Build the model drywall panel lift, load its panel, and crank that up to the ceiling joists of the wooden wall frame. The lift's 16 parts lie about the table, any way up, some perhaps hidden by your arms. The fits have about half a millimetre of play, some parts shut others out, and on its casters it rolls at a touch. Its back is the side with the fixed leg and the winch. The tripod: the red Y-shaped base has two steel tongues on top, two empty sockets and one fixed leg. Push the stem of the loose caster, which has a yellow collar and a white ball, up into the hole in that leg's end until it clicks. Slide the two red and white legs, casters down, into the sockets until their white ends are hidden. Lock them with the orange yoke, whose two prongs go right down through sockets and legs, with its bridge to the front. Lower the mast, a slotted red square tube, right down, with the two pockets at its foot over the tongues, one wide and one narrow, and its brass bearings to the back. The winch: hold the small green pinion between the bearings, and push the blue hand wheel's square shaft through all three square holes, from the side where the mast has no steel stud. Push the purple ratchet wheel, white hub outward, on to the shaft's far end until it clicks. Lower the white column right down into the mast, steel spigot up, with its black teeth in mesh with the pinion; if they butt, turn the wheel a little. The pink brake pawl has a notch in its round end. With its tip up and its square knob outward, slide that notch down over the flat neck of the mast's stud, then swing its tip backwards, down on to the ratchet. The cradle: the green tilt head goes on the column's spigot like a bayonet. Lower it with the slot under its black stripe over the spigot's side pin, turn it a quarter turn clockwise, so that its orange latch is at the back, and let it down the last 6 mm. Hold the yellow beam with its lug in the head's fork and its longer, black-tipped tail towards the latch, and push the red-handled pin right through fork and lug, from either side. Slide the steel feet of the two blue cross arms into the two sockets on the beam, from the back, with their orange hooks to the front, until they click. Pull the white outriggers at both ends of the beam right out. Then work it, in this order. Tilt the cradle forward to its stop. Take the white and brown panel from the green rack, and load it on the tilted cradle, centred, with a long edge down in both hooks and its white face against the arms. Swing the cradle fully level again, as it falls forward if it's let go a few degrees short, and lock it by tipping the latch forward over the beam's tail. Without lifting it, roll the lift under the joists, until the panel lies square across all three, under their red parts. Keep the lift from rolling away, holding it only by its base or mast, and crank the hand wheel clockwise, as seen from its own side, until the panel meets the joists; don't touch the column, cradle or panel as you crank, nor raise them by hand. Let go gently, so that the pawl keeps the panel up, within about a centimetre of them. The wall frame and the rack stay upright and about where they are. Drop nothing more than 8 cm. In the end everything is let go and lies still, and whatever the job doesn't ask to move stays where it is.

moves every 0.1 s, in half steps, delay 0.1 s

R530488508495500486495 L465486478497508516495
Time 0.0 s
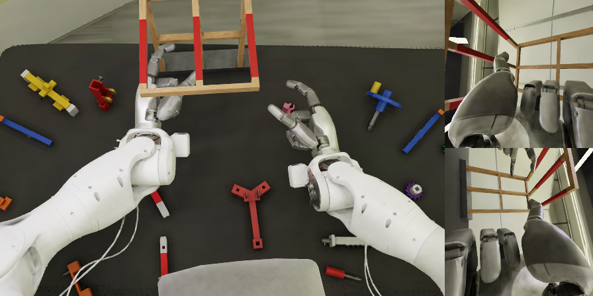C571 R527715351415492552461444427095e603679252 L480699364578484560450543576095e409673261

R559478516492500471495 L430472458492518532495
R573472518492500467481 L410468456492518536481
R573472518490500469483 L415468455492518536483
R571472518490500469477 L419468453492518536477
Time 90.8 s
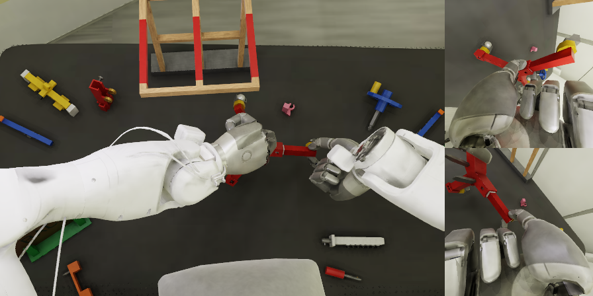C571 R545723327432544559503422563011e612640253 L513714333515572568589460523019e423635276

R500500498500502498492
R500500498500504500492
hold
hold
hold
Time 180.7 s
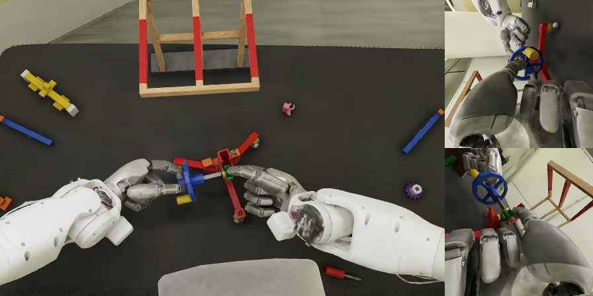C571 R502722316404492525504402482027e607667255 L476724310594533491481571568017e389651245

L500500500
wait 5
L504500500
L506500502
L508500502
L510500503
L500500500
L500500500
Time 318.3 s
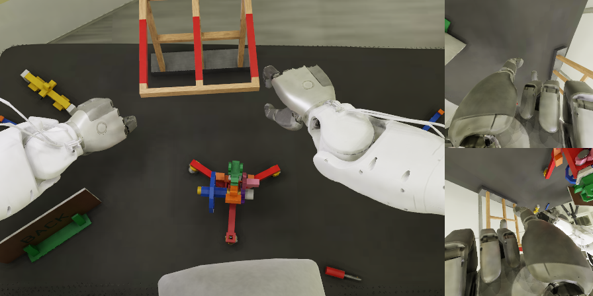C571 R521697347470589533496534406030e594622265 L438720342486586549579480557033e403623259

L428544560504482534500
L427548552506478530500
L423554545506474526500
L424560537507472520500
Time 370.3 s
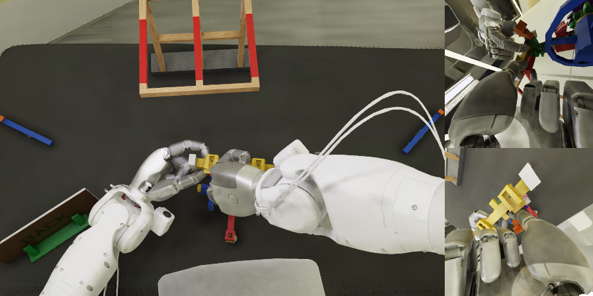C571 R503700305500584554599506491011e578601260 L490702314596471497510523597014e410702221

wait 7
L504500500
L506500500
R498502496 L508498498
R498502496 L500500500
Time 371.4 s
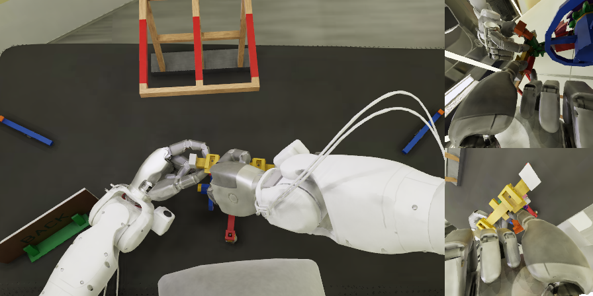C571 R503700306500584554599506491011e578601260 L490702314596472497509522597014e410702221

R496502496 L500500500
R496502496 L500500500
R498502496
R498502496
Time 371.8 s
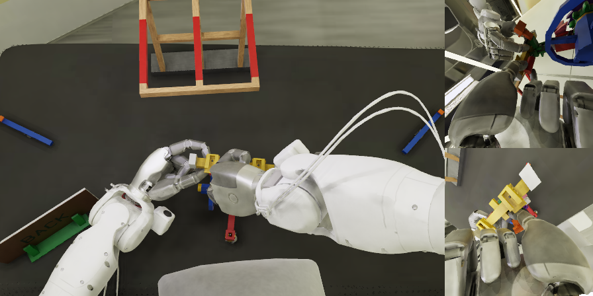C571 R503700306500584554599506491011e578601260 L490702314596472497509522597014e410702221

R496502496
R498502496 L500500498
R498502496 L500500498500498498490
R498502496
R498502496
R498502496
R498502496
R498502496
R498502496
R498502496
hold
L504500498
L506500498
R498502496 L508500498
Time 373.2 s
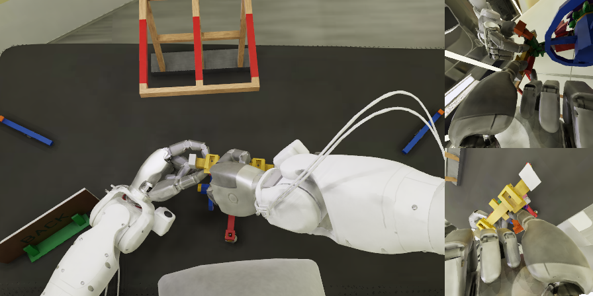C571 R503700305500584554599506491011e578601260 L490702314596471498509522597014e410702221

R498502496 L508500498
R496500496 L500500500
R496500494 L500500500
R496502494 L500500500
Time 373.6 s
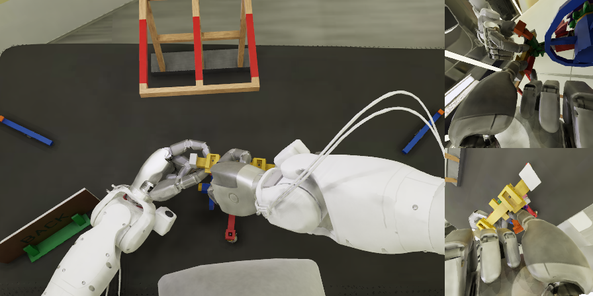C571 R503700306500584554599506491011e578601259 L490702314596471498509522597014e410703221

R496502496
R496502496
R496502496 L500502498500498496490
R496502496 L498502496502496494490
R496502496
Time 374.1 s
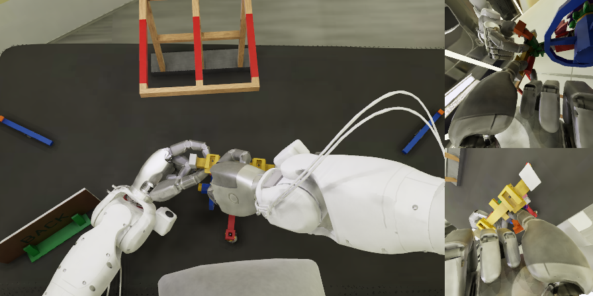C571 R503700305500584554599506491011e578601259 L490702314595470498508521597014e411703221

R498502496
R498502496
R498502496
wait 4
L504500498
L508500498
L510502499
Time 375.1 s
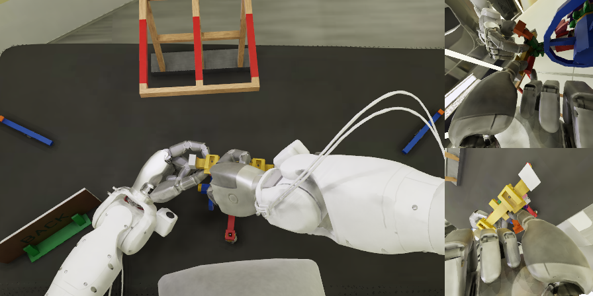C571 R503700305500584554599506491010e578601259 L490702314595469499508521598014e411703220

R496500496 L508502496
R496500496 L508500496
R496502496 L510500497e517512489
R496502496 L510502497e517512489
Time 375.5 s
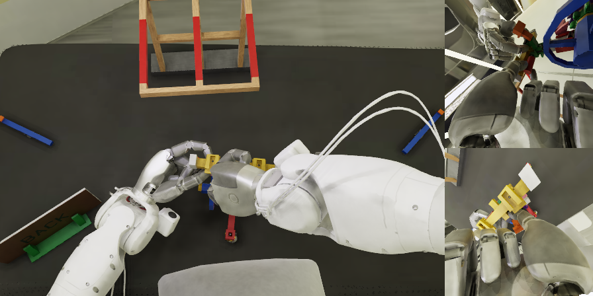C571 R503700305500584554599506491010e578601259 L491702314595469500507521598014e412703220

R496502496 L510502497
R496502496 L510502497
R496500496 L506502496
R496500496 L504502498
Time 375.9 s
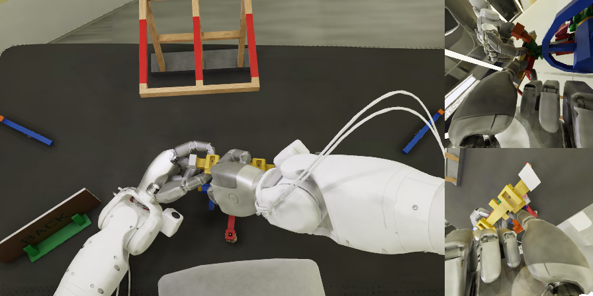C571 R503700305500584554599506491010e578601259 L493702314595468499508521598014e414705219

R496502498
R496502498
R496502496 L502502496
R498502496 L502502496
R498500496 L502502498
R496500496 L502502498
R496502498 L502502498
R498502498 L502502498
R498502496 L502502498
R496502496 L502502498
R496500496 L502502498
R498500496 L502502498498500500514
R498502498 L502502498498500500513
R496502498 L502502498500500500509
hold
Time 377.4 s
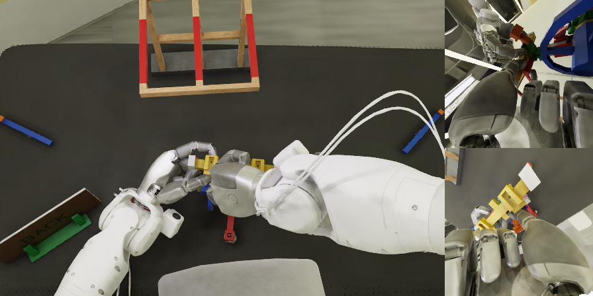C571 R502700305499584553599506491010e578601260 L493702313595469499508521597020e414705219

hold
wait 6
R500500498500500500518
R500500498500500500518
R500502498500500500512
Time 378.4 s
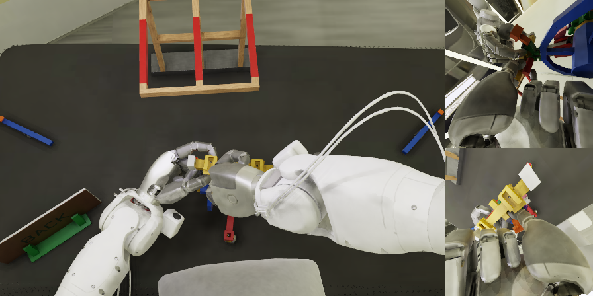C571 R502700305499584553599507491016e578601260 L493702313595469499508521597020e414705219

hold
hold
hold
hold
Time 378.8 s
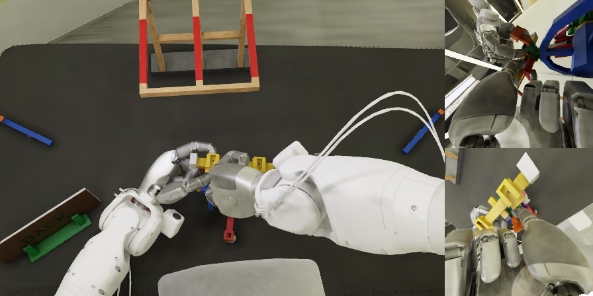C571 R502700305499585553599506491023e578601259 L493702313595469499508521597020e414705219

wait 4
R501480488 L478508499498498504500
R501460476 L454518499498496506500
R501462478 L452522499493490516500
R501472484498500502500 L456522497489484523500
R501484490 L462524496484480531500
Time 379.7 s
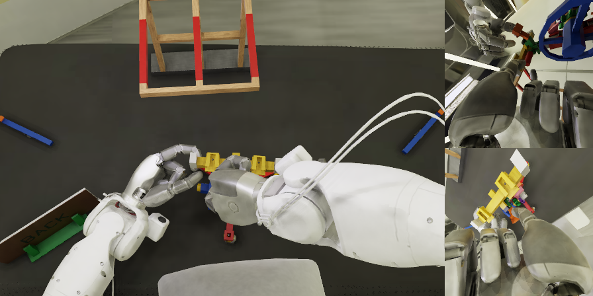C571 R503694301499585553599507492023e580598255 L485705313597477506500525597020e408701215

R500492496498498502500 L468524496480476539500
R500494498e518510501 L462520498479478543500
R500494498498500502500e520512501 L454518499479480545500
R498496496496500504500 L442512504483488547500
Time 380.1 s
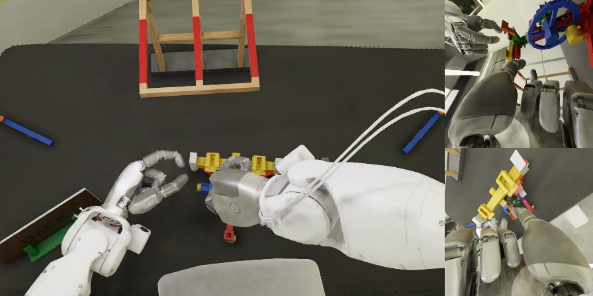C571 R503692300498585552599508492023e583598254 L476710313597508524475536590020e398692209

R498496496 L431508510483494549500
R496496496498500504500 L417500517489502549500
R494494496496500504500 L407492520493510548500
R494494498496500504500 L402488526499518546500e458394532
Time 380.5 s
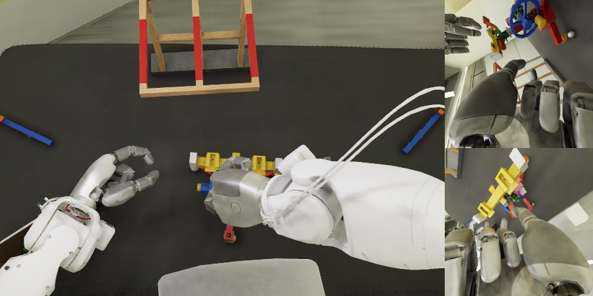C571 R502691299495586550599510492023e585599254 L460711315586545523460532586020e387675212

R494496498496498504500 L400482530503522544500e470404532
R494496498498498506500 L400480532505524544500
R494496498498500506500 L402482534507526545500
R492496498 L408488534507524547500
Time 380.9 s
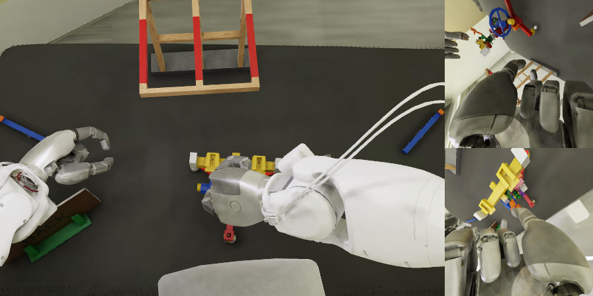C571 R501690298492587548599513493023e586599254 L438707322569572511467517593020e381659218

R492496500498500504500 L414492535507524547500
R494498500498498506500e512514505 L420504535505520546500
R494496500498498506500e514514505 L428512536503518548500
R494496500498498506500 L434528536501518548505
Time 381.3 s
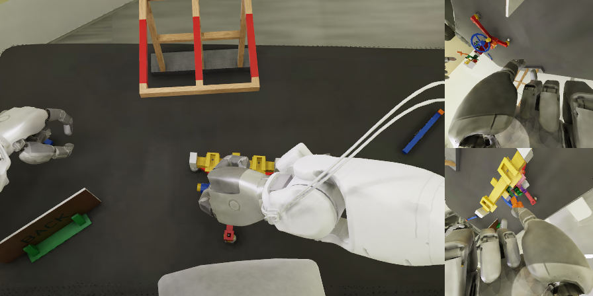C571 R499689298489588547598516493023e587601255 L419708329539592505480503598020e383662223

R494498500498498506500 L440538536499516548505
R496498500 L444556533497520546500
R496496502500498504500 L444566531495522544500
R496496502498498506500 L444572531498526540500
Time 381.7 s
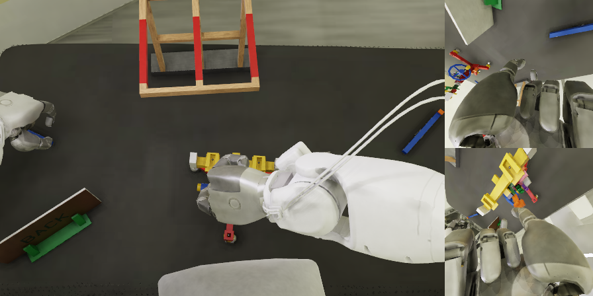C571 R498689298486588546598519494023e588602255 L407716336508600502493499600024e386667232

R496498502 L444578533502530534500
R496498502498500502500 L446582531502534530500e521498547
R496498502498500502500 L446582529504536526500e525494552
L467542518503520514500
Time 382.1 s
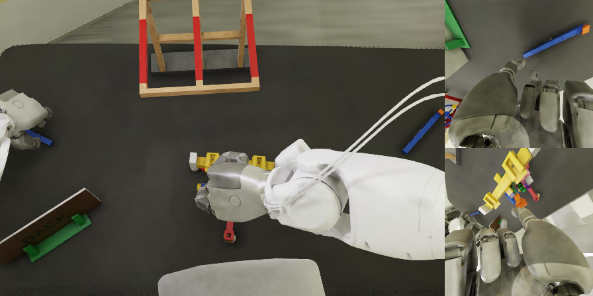C571 R497688299483588545597522494023e588603256 L394734343480598503516500599024e391669242

L496506504
hold
hold
hold
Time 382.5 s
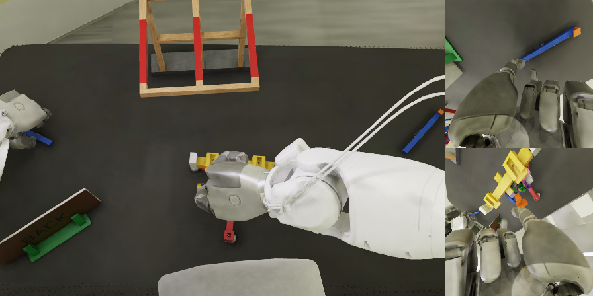C571 R497688299483588545597522494023e588603256 L390739345475597507524500597024e393669246

hold
L498510500
L496518502
L496518502
L496516502e500488508
L496514500502498500500e499482510
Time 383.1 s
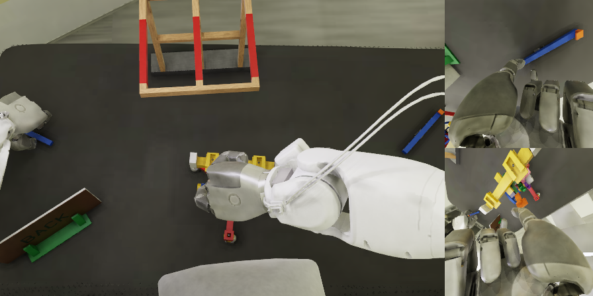C571 R497688299483588544597522494023e588603256 L389742345475597506524500597024e394669247

L496504502
L498506502
L498508502
L498510502
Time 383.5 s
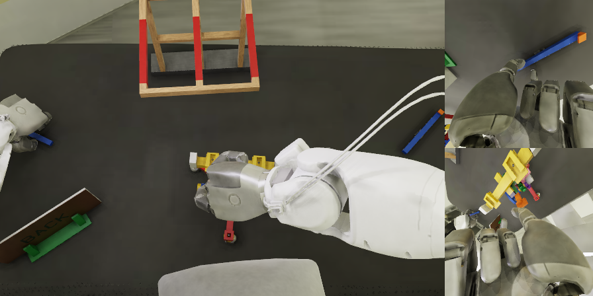C571 R497688299483588544597522494023e588603256 L388744345475596507523499597024e394667248

L496510502e503484514
L498508500e501480514
L496504502
L498506502
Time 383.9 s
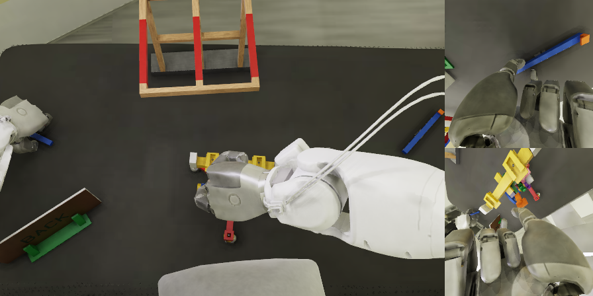C571 R497688299483588544597522494023e588603256 L388746345475596507523499597024e395666250

L498506502
L498506500
L498508500e503488512
L498508502e505486514
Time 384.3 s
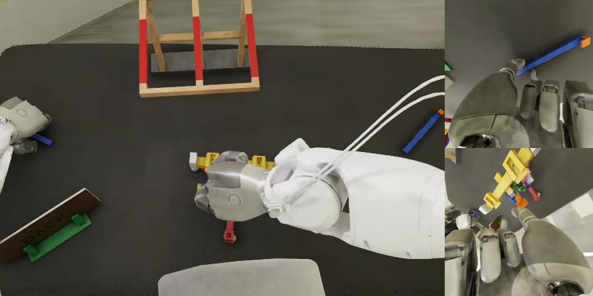C571 R497688299483588544597522494023e588603256 L387747345475596507523499597024e395666250

L498502504
L500504502
L500502502500500502493
L502502500500500500493
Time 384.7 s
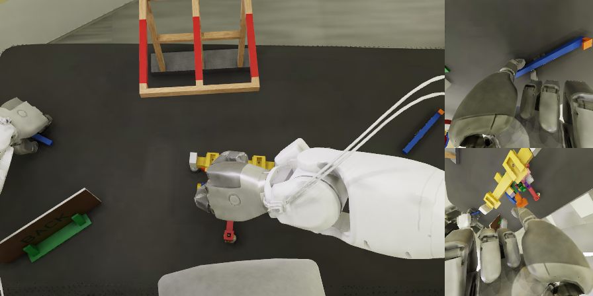C571 R497688299483588544597522494023e588603256 L387749346474596507523499597024e396665252

L500502500500500500493
L500504500
L500504500
L500504500e504492508
